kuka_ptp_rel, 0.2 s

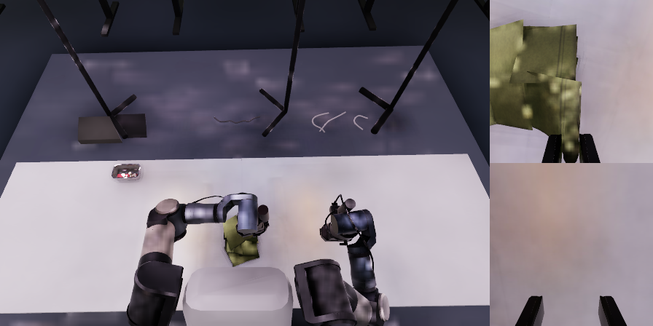R joints -10 -35 -21 -125 -41 110 -80, 255 -366 157, 12 1 -99, -2 -100 -1, 45. L joints -80 26 -65 -105 55 93 -16, 283 -49 166, 11 -9 -99, 23 -97 12, 12. Camera -122 -25 1336, 53 1 -85, -1 -100 -1

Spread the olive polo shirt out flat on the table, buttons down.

L: PTP_REL {A1 -1.69, A2 2.07, A3 6.68, A4 0.50, A5 6.48, A6 0.49, A7 1.11}
L: GRIP(0.0)
